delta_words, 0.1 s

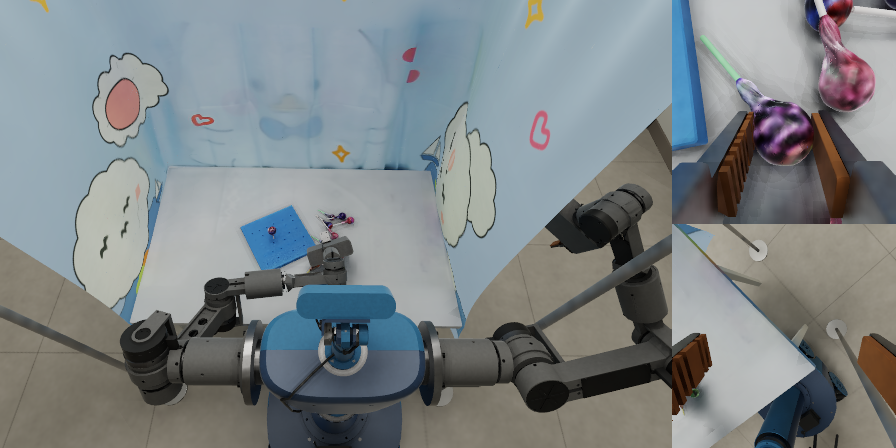R 520 847 475, -1 95 30, 71 22 -67, 68. L -6 1207 622, -6 80 60, 95 -13 28, 25. Camera 1229, 2 86 50, 100 -2 0

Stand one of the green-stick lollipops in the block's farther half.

R right 0 L right 0 close 15
